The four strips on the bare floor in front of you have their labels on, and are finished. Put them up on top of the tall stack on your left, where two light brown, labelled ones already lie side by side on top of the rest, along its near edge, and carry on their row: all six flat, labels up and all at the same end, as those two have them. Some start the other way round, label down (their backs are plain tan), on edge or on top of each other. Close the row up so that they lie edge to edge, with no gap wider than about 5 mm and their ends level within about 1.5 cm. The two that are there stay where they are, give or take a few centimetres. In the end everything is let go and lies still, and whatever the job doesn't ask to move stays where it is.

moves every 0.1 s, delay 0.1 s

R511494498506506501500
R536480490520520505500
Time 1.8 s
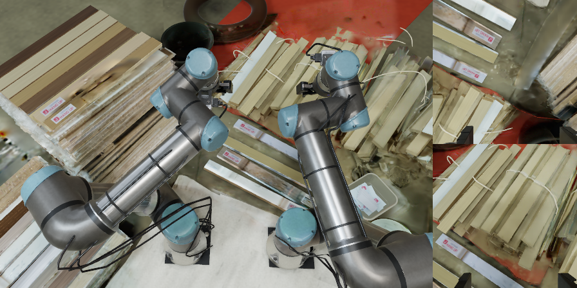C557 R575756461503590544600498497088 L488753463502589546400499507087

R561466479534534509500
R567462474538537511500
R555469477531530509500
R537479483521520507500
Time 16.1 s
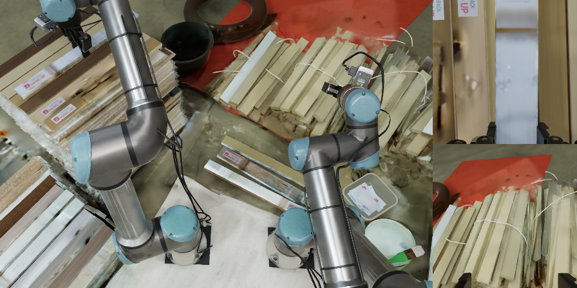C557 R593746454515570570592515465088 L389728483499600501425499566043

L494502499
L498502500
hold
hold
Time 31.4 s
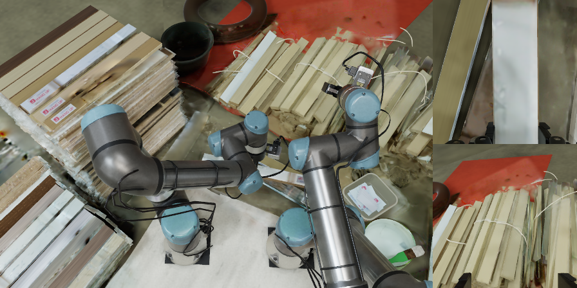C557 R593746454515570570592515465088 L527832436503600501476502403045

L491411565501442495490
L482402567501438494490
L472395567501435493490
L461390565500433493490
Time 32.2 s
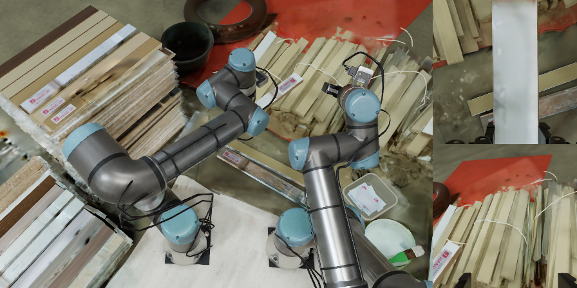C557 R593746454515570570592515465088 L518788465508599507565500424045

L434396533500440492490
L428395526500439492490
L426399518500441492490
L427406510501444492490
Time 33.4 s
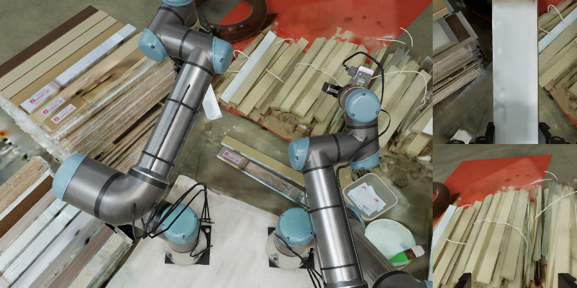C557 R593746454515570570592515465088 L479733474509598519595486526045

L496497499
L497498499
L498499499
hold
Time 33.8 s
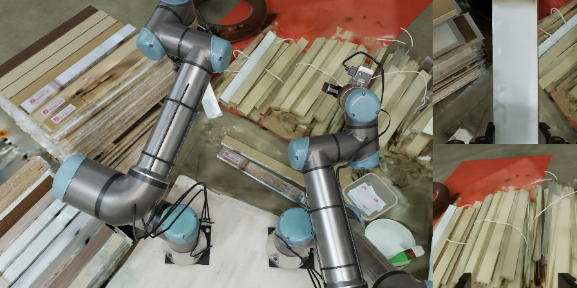C557 R593746454515570570592515465088 L478732474509598519595486529045

L497499501500498500490
L493497506499494499490
L486494513498486499490
L477491522497478498490
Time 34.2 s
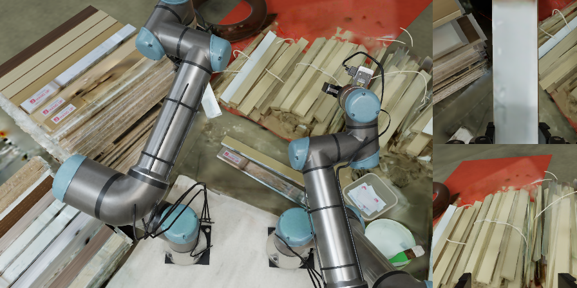C557 R593746454515570570592515465088 L476731474508598519594486532045

L466488530495468497490
L454486537495460497490
L442484543494452496490
L429484547493445496490
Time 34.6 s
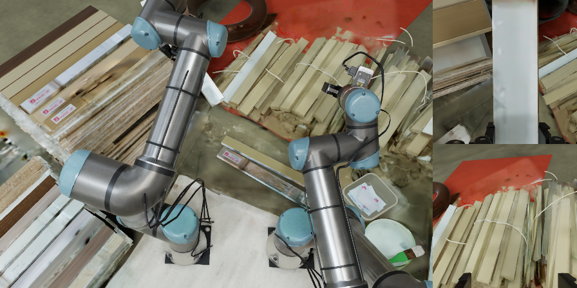C557 R593746454515570570592515465088 L468728481506598518581485557045

L417486549493439495490
L405488548493435495490
L395492545493431495490
L387496540493430495490
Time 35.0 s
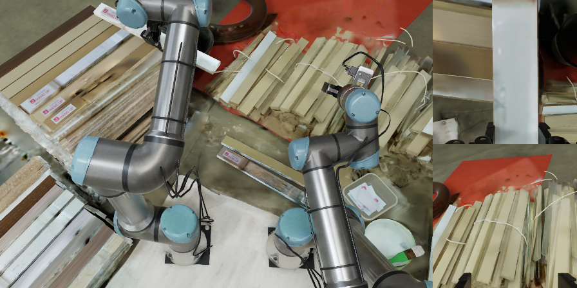C557 R593746454515570570592515465088 L450725491502599514548487587045

L381500534493429495490
L377504526493430495490
L377508518494432496490
L380511509494436496490
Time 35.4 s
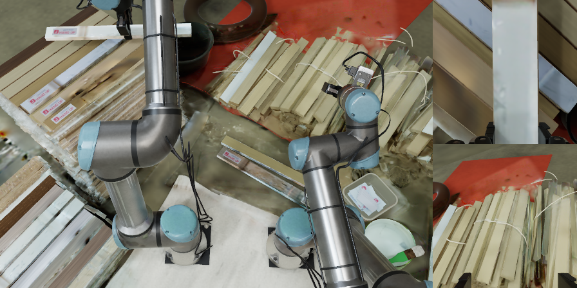C557 R593746454515570570592515465088 L422724500499600509491491599045

L386514502495440497490
L396515496495447497490
L410515492496454498490
L426514491497463498490
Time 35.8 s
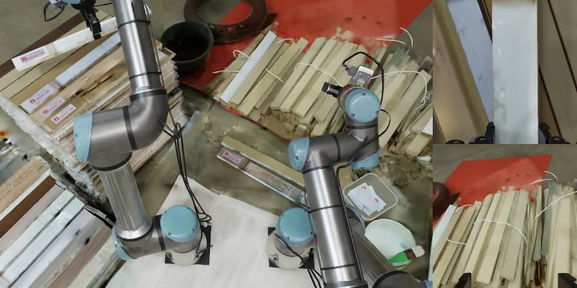C557 R593746454515570570592515465088 L395726501498600504444496583045

L446511492498473499490
L466508495498483499490
L480506498499490499490
L490504500499495499490
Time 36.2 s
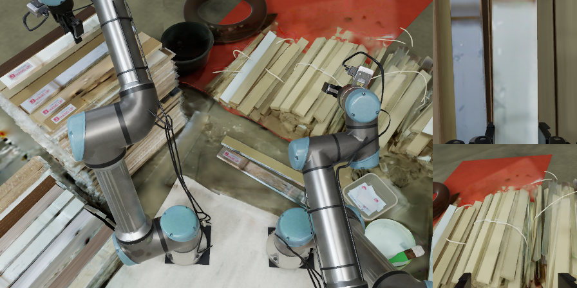C557 R593746454515570570592515465088 L380728499499600501425498566045

L495503501
L498503501
L500503501
L500502501
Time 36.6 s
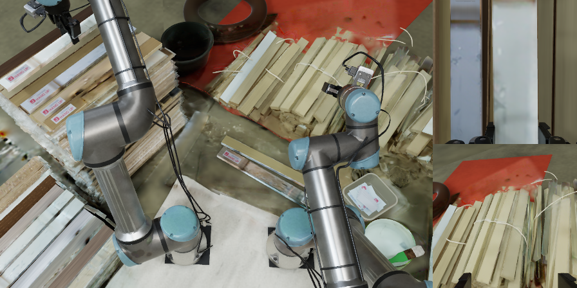C557 R593746454515570570592515465088 L379729498499600501423499563045

L501502501
hold
hold
hold
hold
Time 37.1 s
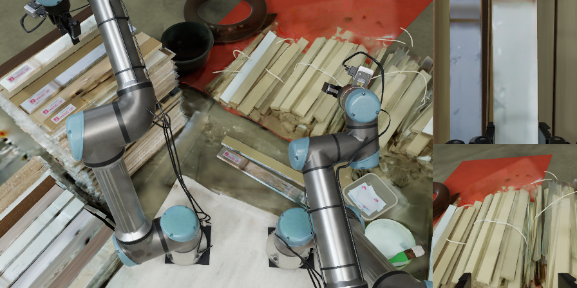C557 R593746454515570570592515465088 L379729499500600500422499563045

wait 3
L500502500
L499506500
L499511500
L499516501
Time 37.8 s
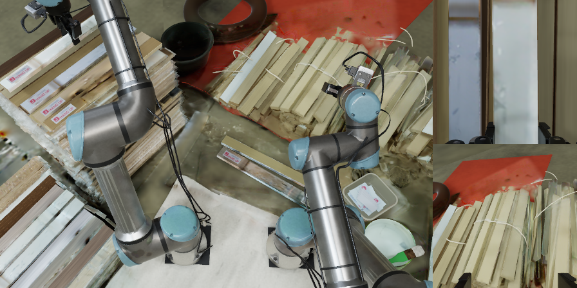C557 R593746454515570570592515465088 L379730499500600500423499563045

L498519501
L498521501499500499490
L499522500
L499521500
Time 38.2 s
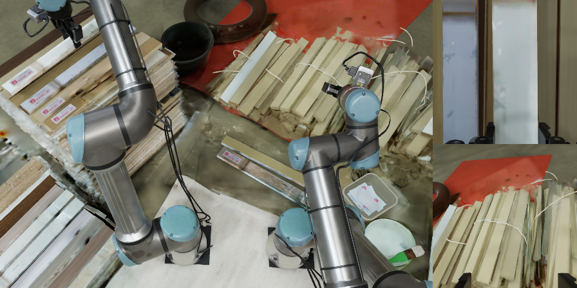C557 R593746454515570570592515465088 L379735499500600500423500563045

L500520499
L500518498
L503514495
L506510493
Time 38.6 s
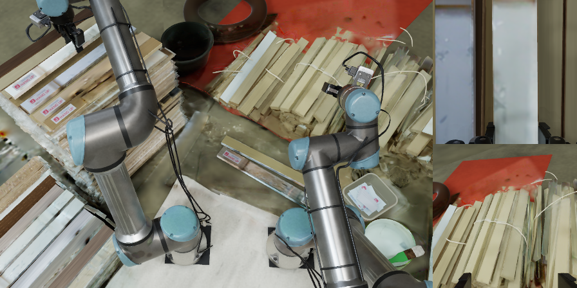C557 R593746454515570570592515465088 L379739499500600500423500563045

L510506490
L513504489
L513502489
L513501489
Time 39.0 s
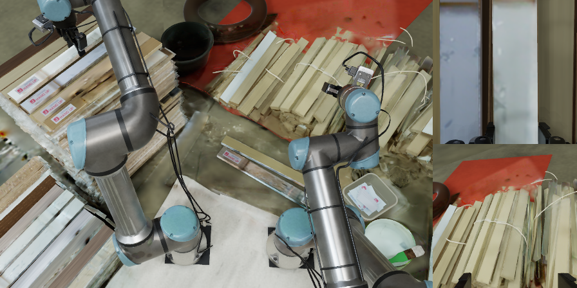C557 R593746454515570570592515465088 L381741497500600500423501563045

L509501492500500500514
L506501494500500500507
L503501497500500500507
L502500498500500500507
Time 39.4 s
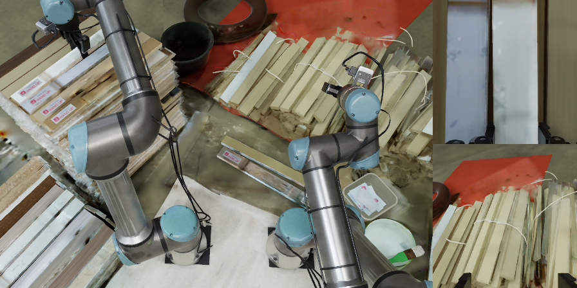C557 R593746454515570570592515465088 L383742495500600500423500563045

L501498499500500500507
L500495500
L500491500
L500486500
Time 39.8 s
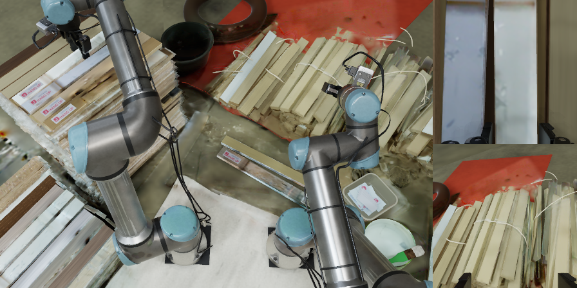C557 R593746454515570570592515465088 L383741495500600500423500564052

L500484500
L500483500
L499482500
L499482501
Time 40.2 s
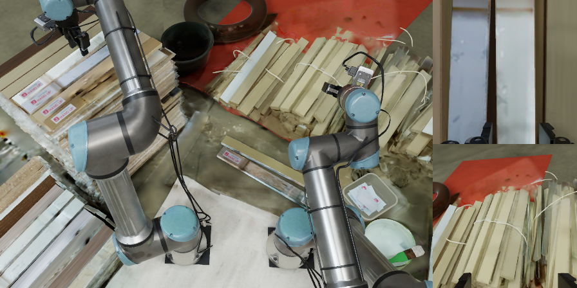C557 R593746454515570570592515465088 L383737495500600500423500564052

L499481501
L499481501
L499483500500500500519
L499485500500500500519
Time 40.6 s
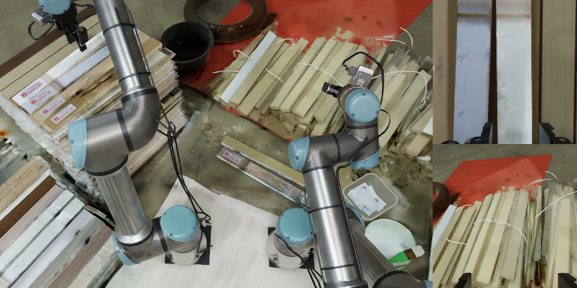C557 R593746454515570570592515465088 L383732495500600500423500564052

L499490500500500500519
L499494500500500500519
L499497501499500500508
hold
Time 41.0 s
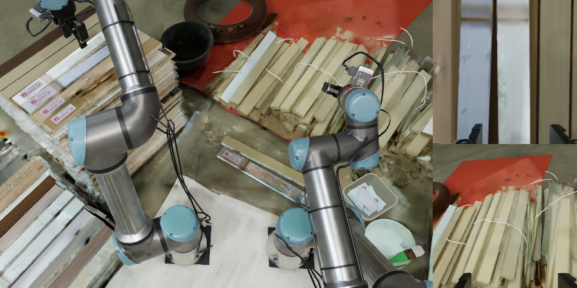C557 R593746454515570570592515465088 L383729495500600500423500564071

hold
hold
hold
hold
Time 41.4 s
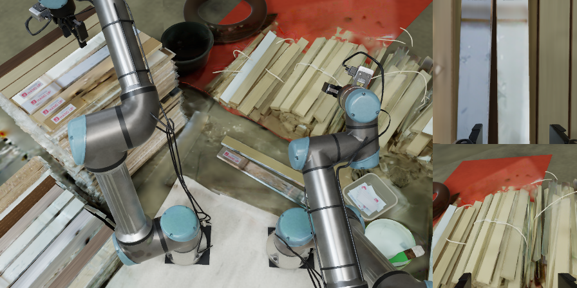C557 R593746454515570570592515465088 L383729495500600500423500564071

hold
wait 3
L505499500501501500500
L519496501502503500500
L541493503504508501500
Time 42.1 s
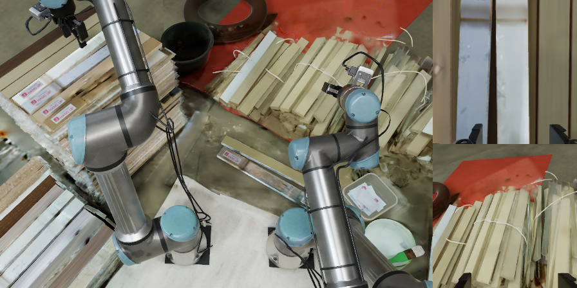C557 R593746454515570570592515465088 L383729495500600499423501564071

L566488502506513502500
L591486498508518502500
L611487492510522502500
L625491482512526502500
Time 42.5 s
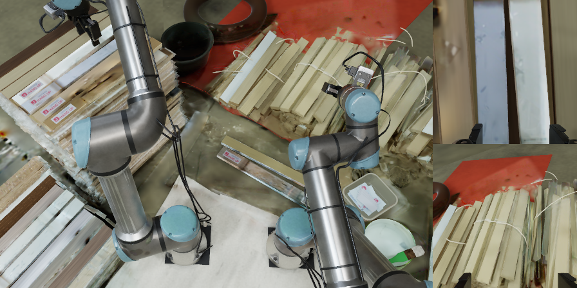C557 R593746454515570570592515465088 L397727496499600503429497571071

L599495482510521501500
L603501472511523501500
L604508463511525500500
L610515452512528500500
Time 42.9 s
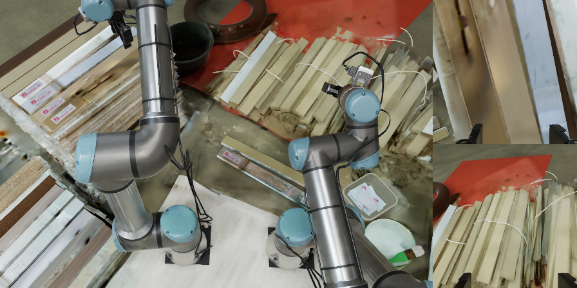C557 R593746454515570570592515465088 L427726492499599513446488583071

L610523443513530499500
L602531438513529498500
L589536438512528497500
L573537443511525497500
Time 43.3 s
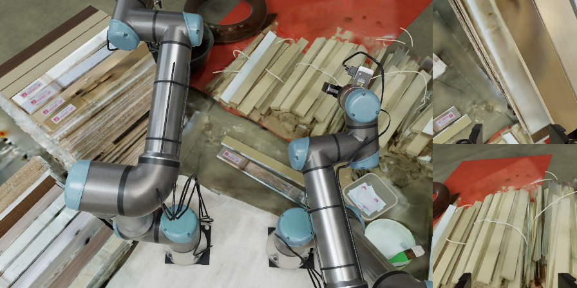C557 R593746454515570570592515465088 L450730480504597522465481592071

L557534452509520497500
L540527464507515498500
L525518476504510499500
L514511486503506499500
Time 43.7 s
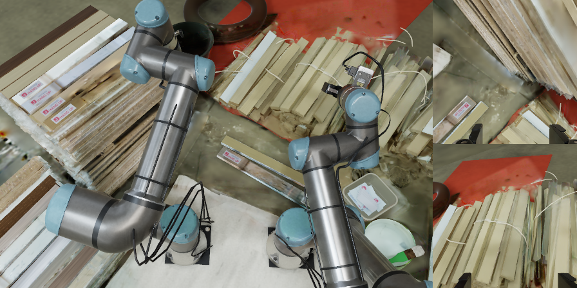C557 R593746454515570570592515465088 L465738469510595528481474595071

L507505492501503499500
L503502496
L502501498
hold
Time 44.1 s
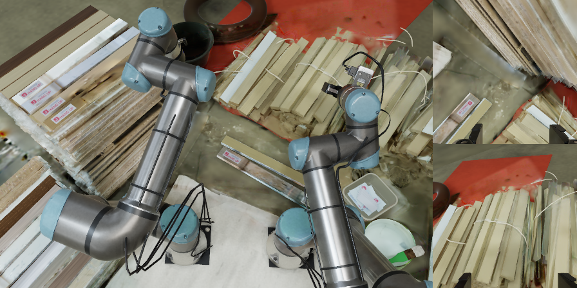C557 R593746454515570570592515465088 L468741466512595529484473595071

hold
L507506503500502500500
L527524512498505501500
L557552523496511502500
L593587528493518504500
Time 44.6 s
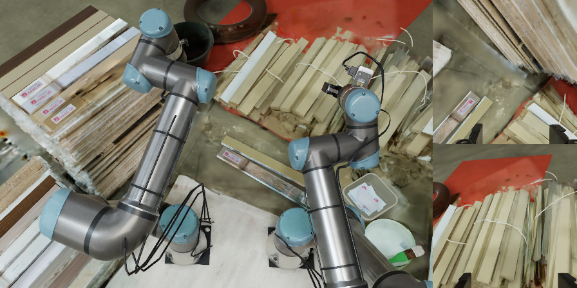C557 R593746454515570570592515465088 L472744467513595528487473596071

L583578524493516504500
L607605515492521505500
L582581507493516504500
L604609492492522506500
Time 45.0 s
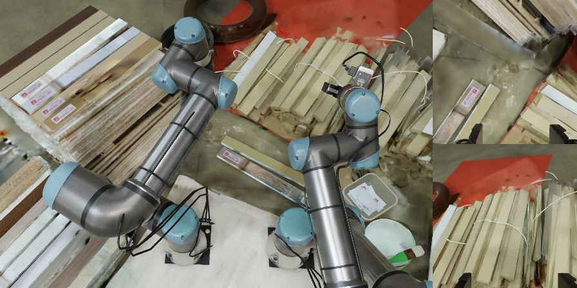C557 R593746454515570570592515465088 L494765473514597520503479598071

L579585489494517505500
L598614470492523507500
L574589472494517505500
L586614451493522507500
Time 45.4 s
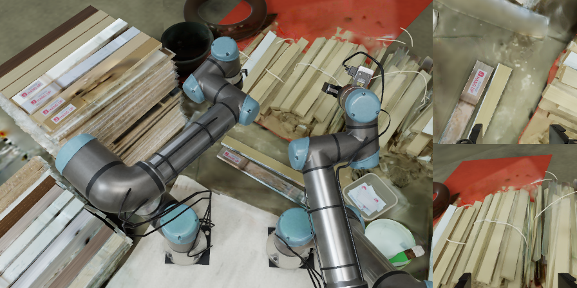C557 R593746454515570570592515465088 L514785471512598513518485597071

L563588458495517506500
L568608438494522508500
L548583450496517506500
L547596434495520508500
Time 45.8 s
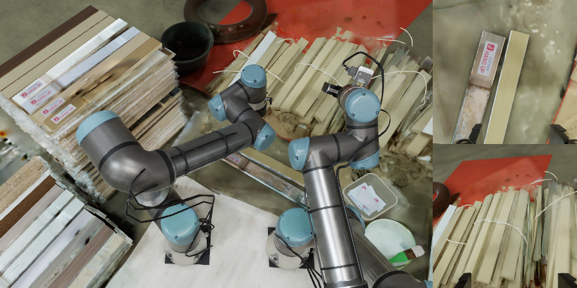C557 R593746454515570570592515465088 L531809460509599506534491593071

L539599425495521508500
L528579438496517507500
L520573439497516507500
L512555453498512505500
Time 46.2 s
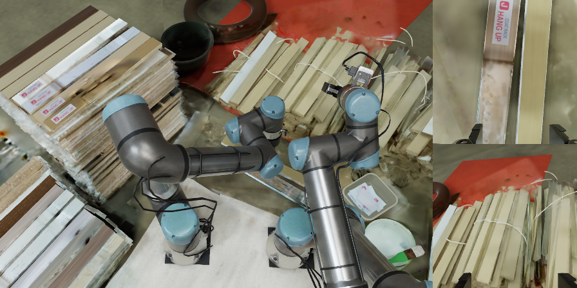C557 R593746454515570570592515465088 L542831444504600502549497587071

L507538467499508504500
L503524480499505503500
L501513489
L500507495
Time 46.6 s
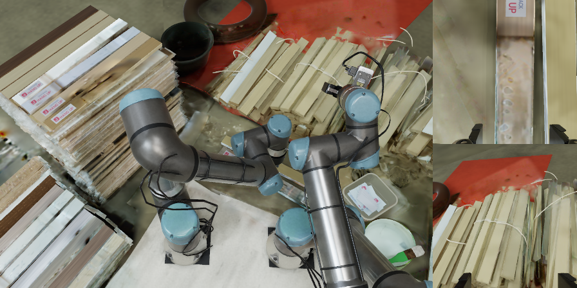C557 R593746454515570570592515465088 L544841435501600500556500583071

L500504498
L500502500
hold
hold
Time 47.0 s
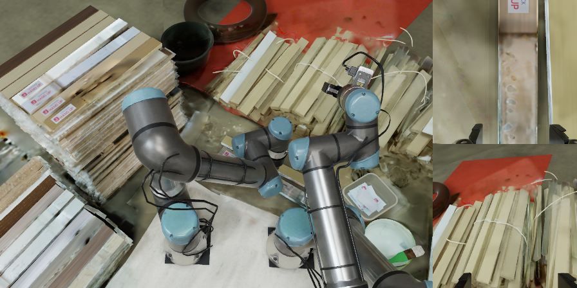C557 R593746454515570570592515465088 L544842434500600500557501582071

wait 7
L500503499
L500507499
L500513498
L499518498
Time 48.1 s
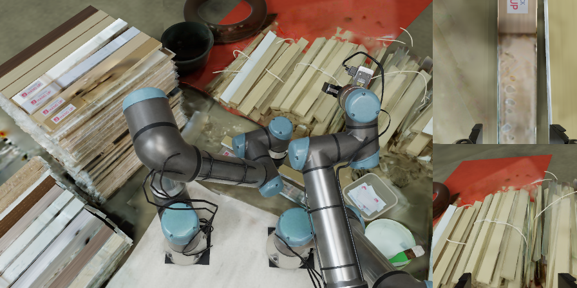C557 R593746454515570570592515465088 L544843434500600500557500582071

L499521497
L500523497
L500522498
L500522498
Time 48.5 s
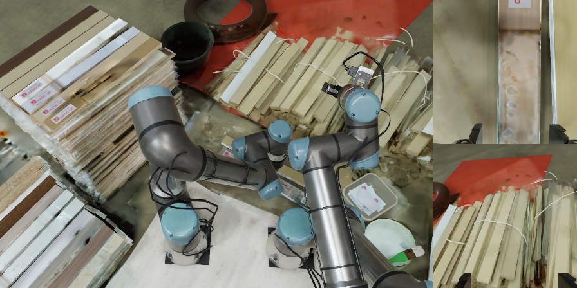C557 R593746454515570570592515465088 L544847434500600500557500582071

L500518499
L499516499
L499513499
L499512499
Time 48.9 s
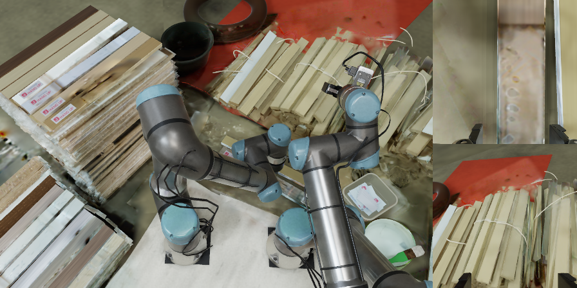C557 R593746454515570570592515465088 L544852434500600500557500582071

L499512499
L500511499
L500508499
L500505499
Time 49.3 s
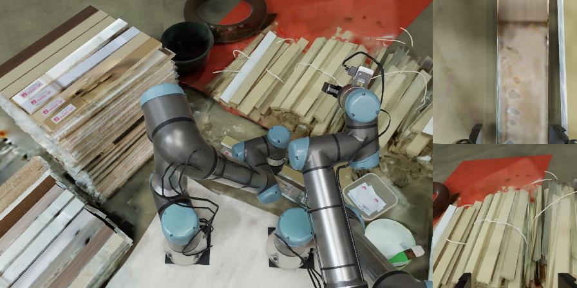C557 R593746454515570570592515465088 L544854434500600500557500582071

L500502499500500500460
L500501499500500500460
L499500499500500500460
hold
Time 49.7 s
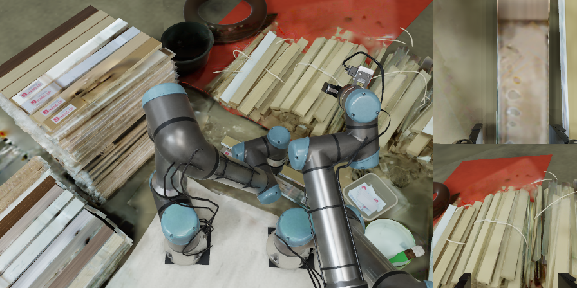C557 R593746454515570570592515465088 L544855434500600500557500582065

L499497499500500500460
L499495499500500500460
L500490499500500500460
L500485499500500500460
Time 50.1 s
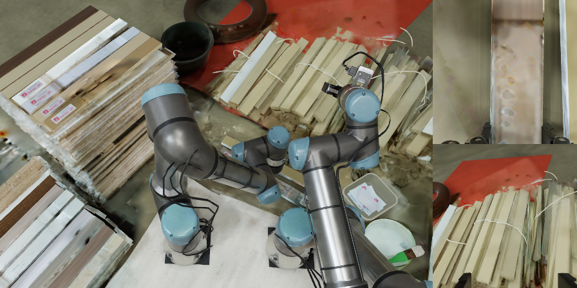C557 R593746454515570570592515465088 L544854434499600500557501582052

L501481500
L502479500
L501478500
L501477500
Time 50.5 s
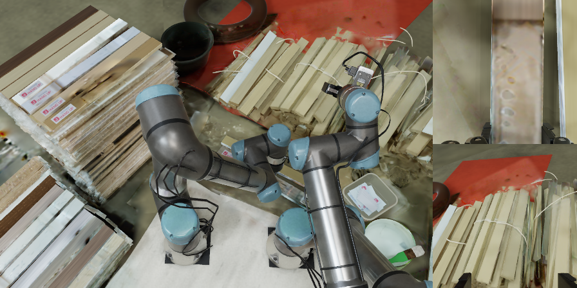C557 R593746454515570570592515465088 L544851434499600500557501582052

L501478500
L501480500
L501485500
L501490500
